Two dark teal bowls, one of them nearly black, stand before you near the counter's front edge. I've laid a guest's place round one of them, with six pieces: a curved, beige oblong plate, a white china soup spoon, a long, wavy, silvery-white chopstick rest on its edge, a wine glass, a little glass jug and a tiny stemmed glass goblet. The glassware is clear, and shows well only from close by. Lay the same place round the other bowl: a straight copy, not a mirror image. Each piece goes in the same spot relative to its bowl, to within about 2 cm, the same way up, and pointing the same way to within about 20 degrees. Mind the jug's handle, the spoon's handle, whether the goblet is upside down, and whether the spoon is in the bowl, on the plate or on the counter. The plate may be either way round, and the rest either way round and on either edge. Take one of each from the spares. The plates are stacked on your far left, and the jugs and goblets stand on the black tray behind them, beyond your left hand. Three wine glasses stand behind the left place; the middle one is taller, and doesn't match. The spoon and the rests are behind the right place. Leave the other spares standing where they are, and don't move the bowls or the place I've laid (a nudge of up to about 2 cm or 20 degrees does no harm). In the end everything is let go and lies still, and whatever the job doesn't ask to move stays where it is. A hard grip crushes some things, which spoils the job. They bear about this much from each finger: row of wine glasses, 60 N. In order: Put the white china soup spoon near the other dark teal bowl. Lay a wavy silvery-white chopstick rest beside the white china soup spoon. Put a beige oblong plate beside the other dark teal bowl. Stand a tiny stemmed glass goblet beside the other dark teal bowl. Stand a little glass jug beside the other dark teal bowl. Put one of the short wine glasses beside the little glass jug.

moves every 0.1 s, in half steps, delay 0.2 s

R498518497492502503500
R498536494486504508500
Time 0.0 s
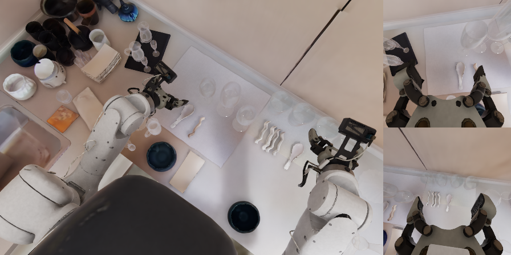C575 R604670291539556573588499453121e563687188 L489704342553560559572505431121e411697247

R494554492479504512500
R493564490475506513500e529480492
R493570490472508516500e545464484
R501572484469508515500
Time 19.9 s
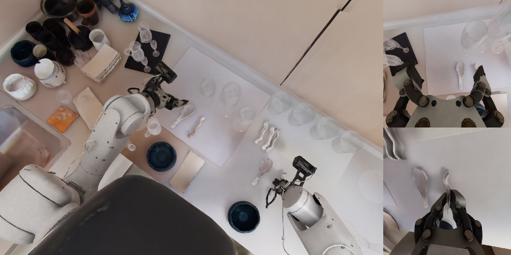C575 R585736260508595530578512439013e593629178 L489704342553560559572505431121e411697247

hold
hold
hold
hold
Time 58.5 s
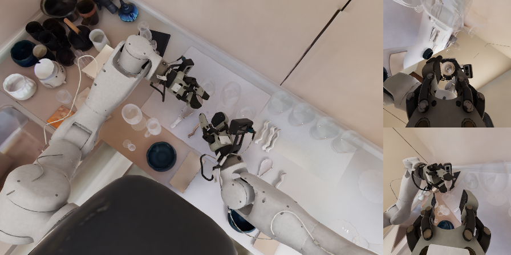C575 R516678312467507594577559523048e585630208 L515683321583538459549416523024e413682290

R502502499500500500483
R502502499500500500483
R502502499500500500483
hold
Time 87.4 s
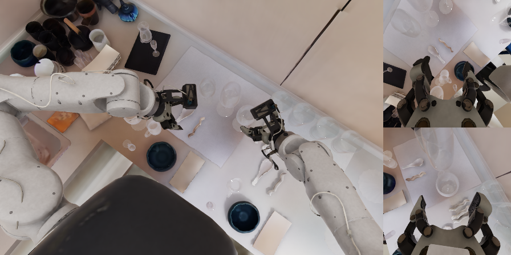C575 R555703316464564568587498549109e582616210 L494692310549587505507502400071e383637304

R478544531
R479536525e489542523
R487526519e493534515
R489520513
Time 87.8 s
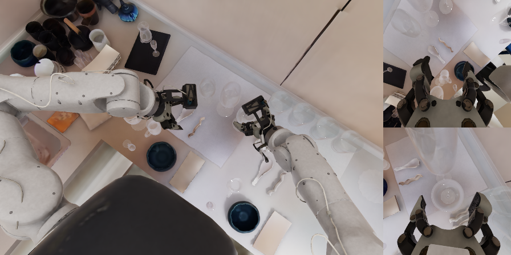C575 R551712322463564567587498549109e579622217 L494692311549587505507502400071e383637304

R495510506501498502460
R497504502501498502460
R500500500500500500460
R499500498500500500477
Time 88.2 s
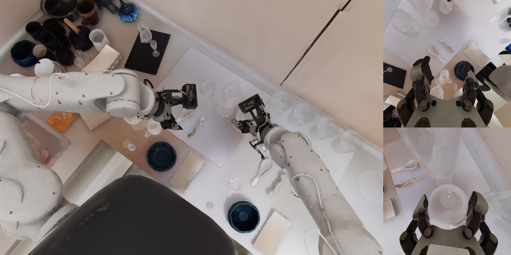C575 R550714324463564568587499549078e578626218 L494692311549587505507502400071e383637304

R499500498500500500480
R500500500500500500481
R500500500500500500481
R500488500
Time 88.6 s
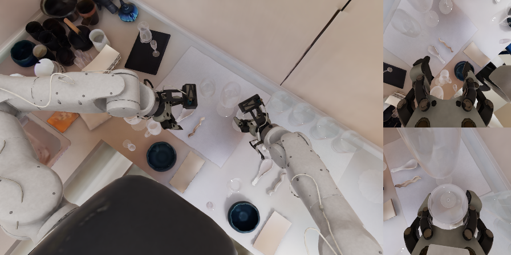C575 R549714323463564567587499549075e578625218 L494692311549587505507502400071e383637304

R500476500
R504460502
R505450504
R502444503
R502444503
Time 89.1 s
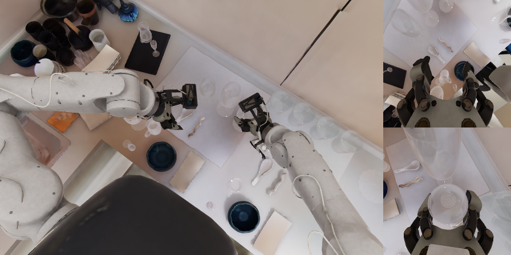C575 R549709323463564567587499549075e579622217 L494692311549587505507502400071e383637304

R502464503
R502484503e506500491
Re505506494
hold
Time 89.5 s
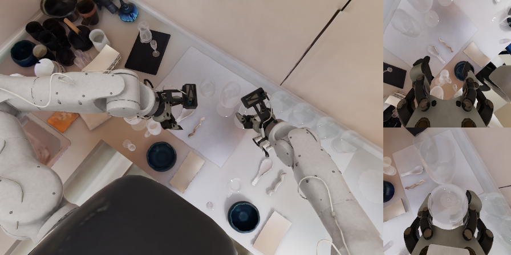C575 R549702323463564567587499549075e579619215 L494692311549587505507502400071e383637304

hold
hold
R495500484500498500490
R485500469
R476498450500494500490
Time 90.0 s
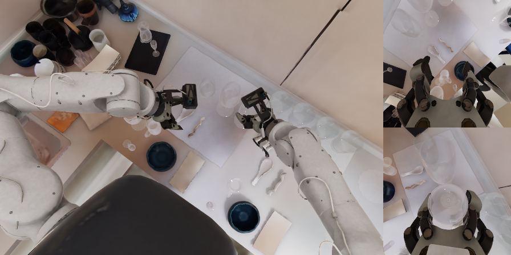C575 R549702322462564567587499550075e580619214 L494692311549587505507502400071e383637304

R471496440500492500490
R469498433500492500490
R467498435501490502490e525500452
R467498435501490502490e525504450
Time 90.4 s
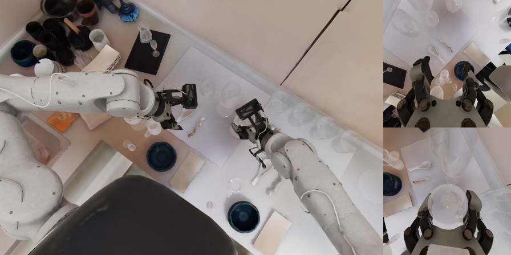C575 R543702311459564565584499554075e584617207 L494692311549587505507502400071e383637304

R470498435501492502490
R467498435500492500490
R469498436500492500490
R467498435500492500490
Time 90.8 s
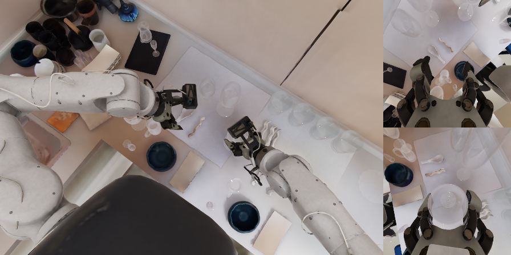C575 R536703298455564562580499559075e587616199 L494692311549587505507502400071e383637304

R469498433500492500490e516508451
R467496435501492502490e517514448
R467496435500492503490
R466500433498492501490
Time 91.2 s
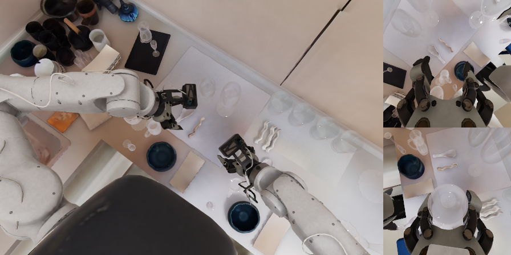C575 R530702285451564560576498564075e590616191 L494692311549587505507502400071e383637304

R469500436500492500490
R471512442500494500490
R478522452500494500490e507524473
R485518469e506522481
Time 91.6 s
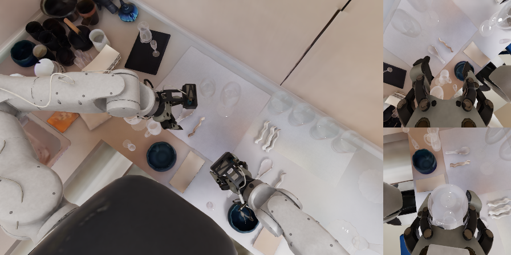C575 R523703272448564557573498569075e591617183 L494692311549587505507502400071e383637304

R493524487
R498528497
R499532498
R498526497
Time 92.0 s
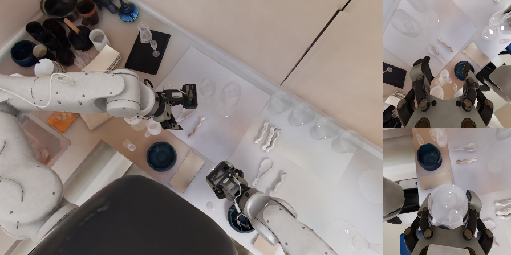C575 R521708268447564556572498570075e592620182 L494692311549587505507502400071e383637304

R499520498
R499512498
R500512500
R498514501
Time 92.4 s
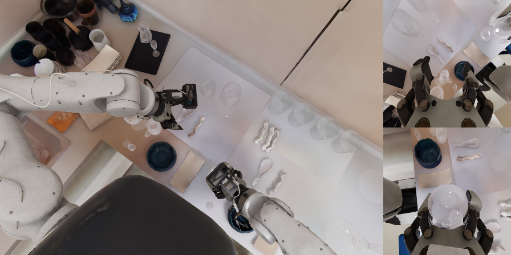C575 R521712268447564556572499570075e592622184 L494692311549587505507502400071e383637304

R499516498
R499516498
R499512498
R497506500
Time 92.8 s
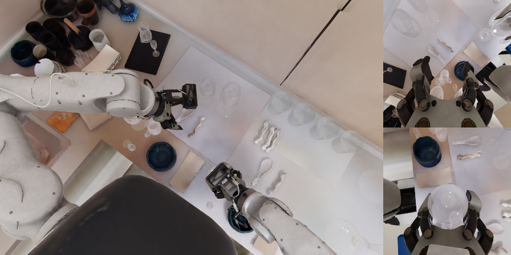C575 R521715268447564556572499570075e592623185 L494692311549587505507502400071e383637304

hold
hold
hold
R500500500500500500528
R500500500500500500528
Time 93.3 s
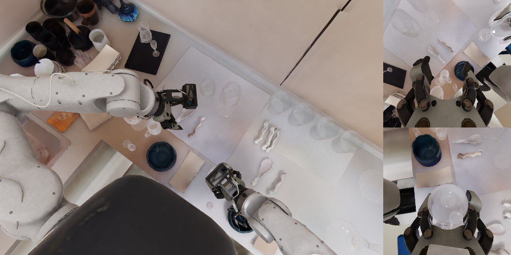C575 R521715268447564556572499570075e592624185 L494692311549587505507502400071e383637304

R500500500500500500522
R500500500500500500505
hold
hold
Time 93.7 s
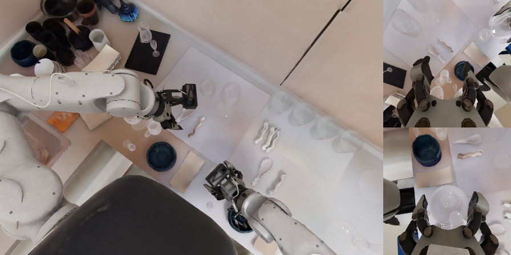C575 R521715268447564556572499570101e592624184 L494692311549587505507502400071e383637304

hold
R507488493
R515476487
R525462477
R532452472
R534446473
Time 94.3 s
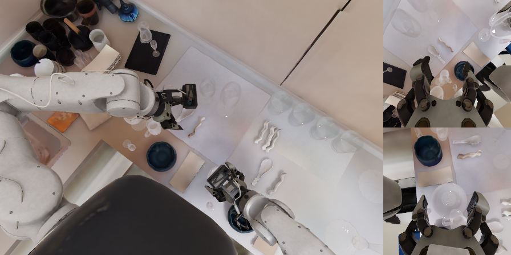C575 R523711265446564555571499570101e592622179 L494692311549587505507502400071e383637304

R536444474
R529434479e490502411
R524422485e487508413
R514410495
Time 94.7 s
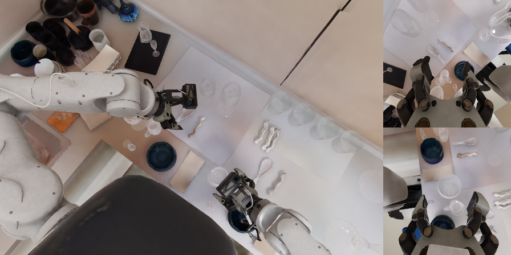C575 R529701259447565554571499571101e591619165 L494692311549587505507502400071e383637304

R508408501
R502442503
R502476503
hold
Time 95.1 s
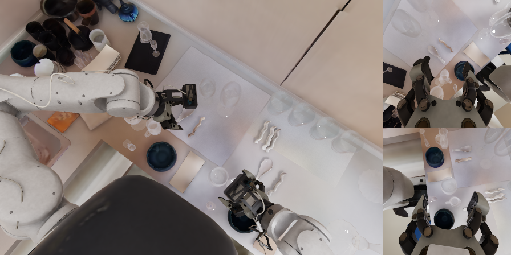C575 R531686258447564556572499570101e589619154 L494692311549587505507502400071e383637304

hold
hold
hold
hold
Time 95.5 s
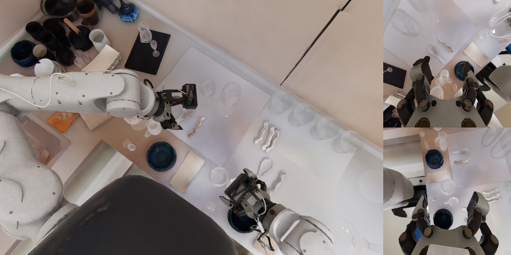C575 R531685258447564556572498570101e589619153 L494692311549587505507502400071e383637304

hold
hold
hold
hold
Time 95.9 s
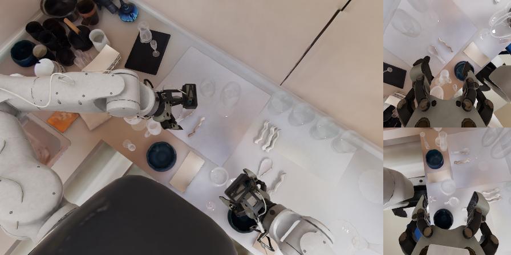C575 R531685258447564556572499570101e589619153 L494692311549587505507502400071e383637304

hold
hold
hold
hold
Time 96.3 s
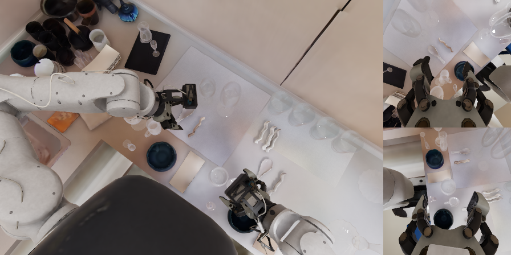C575 R531685258447564556572499570101e589619153 L494692311549587505507502400071e383637304

hold
hold
hold
hold
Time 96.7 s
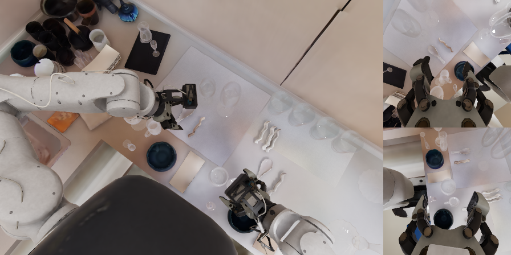C575 R531685258447564556572499570101e589619153 L494692311549587505507502400071e383637304

done
